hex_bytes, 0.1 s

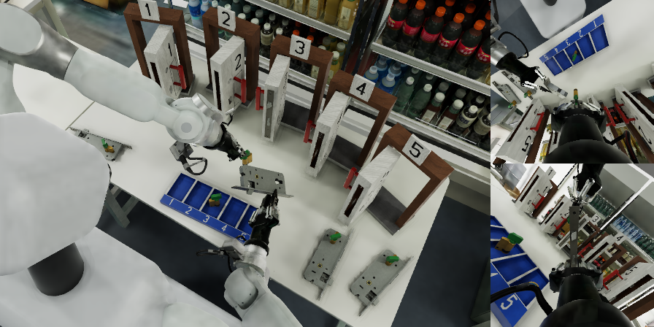R 76 1064 527, 27 13 95, 70 -70 -10, 20. L -5 972 602, 40 87 27, -54 -1 84, 9. Camera 1179, 0 86 51, 100 0 0

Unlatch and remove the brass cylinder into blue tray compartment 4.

8008318047E17EE824FFF85A7CD80280D81080AFFF
